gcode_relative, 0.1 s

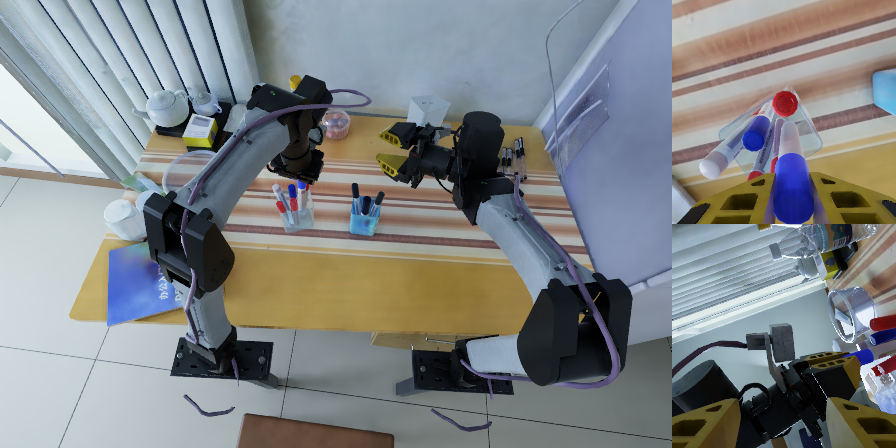R 372 -58 287, 44 88 -19, -34 -4 -94, 43. L 355 107 198, 20 -1 -98, -24 -97 -4, 16. Camera -91 18 826, 47 1 -88, 5 -100 1

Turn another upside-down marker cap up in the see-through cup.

T1 G91 G1 X0.0 Y0.0 Z0.0 A0.0 B0.0 C0.0 S43.6
T2 G91 G1 X-0.5 Y0.2 Z-8.3 A0.0 B0.0 C0.0 S11.8
